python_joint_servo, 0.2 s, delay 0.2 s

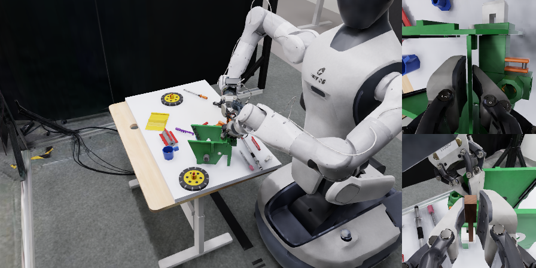R joints -97 10 40 -106 -45 -22 -59, 310 -271 180, 51 86 -3, 86 -51 -2, 11. L joints 31 -87 -5 -84 69 -34 -33, 355 -209 120, 11 -64 -76, -76 44 -48, 4. Camera 880 695 971, -32 -71 -63, -91 41 0
right.servo_j([-1.694, 0.178, 0.695, -1.853, -0.788, -0.391, -1.024])
right.gripper.move(0.011)
left.servo_j([0.533, -1.515, -0.094, -1.463, 1.213, -0.600, -0.576])
left.gripper.move(0.004)

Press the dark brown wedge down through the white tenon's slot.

right.servo_j([-1.692, 0.086, 0.707, -1.819, -0.831, -0.380, -1.065])
right.gripper.move(0.000)
left.gripper.move(0.000)
